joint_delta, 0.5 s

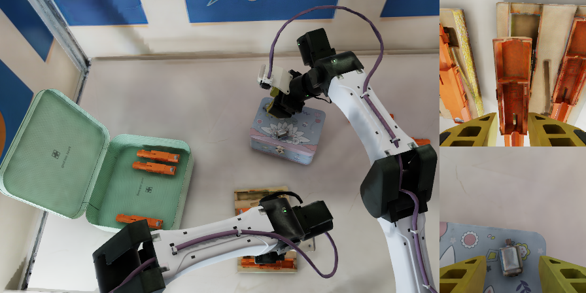R joints 20 143 139 -60 -30 -52, 518 -31 115, 19 60 -78, 98 -21 7, 38. L joints -66 112 85 -65 -11 20, 177 -8 62, 15 11 -98, -99 -7 -16, 22. Camera 11 7 856, 45 11 -89, 5 -99 -10

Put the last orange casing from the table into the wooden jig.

R500503505497498500501 L492513491534482526489
